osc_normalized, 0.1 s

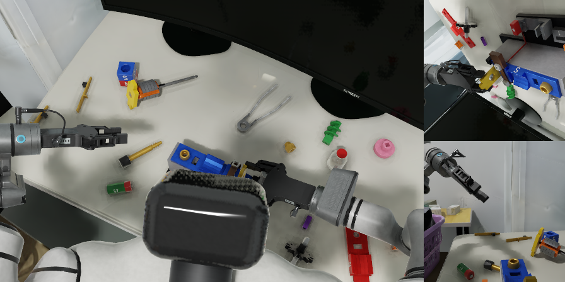R 281 -51 139, 32 91 -26, 94 -33 1, 38. L 299 205 219, 34 -86 -39, 56 51 -65, 36. Camera -44 -20 981, 42 5 -91, 13 -99 0

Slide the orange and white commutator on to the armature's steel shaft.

[-0.019, -0.063, 0.010, -0.002, 0.005, -0.002, -0.23, 0.000, 0.000, 0.000, 0.000, 0.000, 0.000, -0.18]
